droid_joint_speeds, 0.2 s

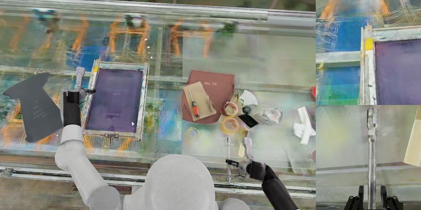R joints 95 113 -119 -128 112 43 -29, 269 -367 41, 33 13 -94, -10 -98 -18, 30. L joints -71 42 68 -28 -57 37 -20, 665 522 83, 65 5 -76, -1 -100 -7, 63. Camera 23 53 1254, 43 1 -90, 6 -100 1

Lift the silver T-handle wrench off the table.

[-0.19, -0.06, 0.06, 0.02, -0.05, -0.13, 0.07, 0.54, 0.00, 0.00, 0.00, 0.00, 0.00, 0.00, 0.00, 0.09]
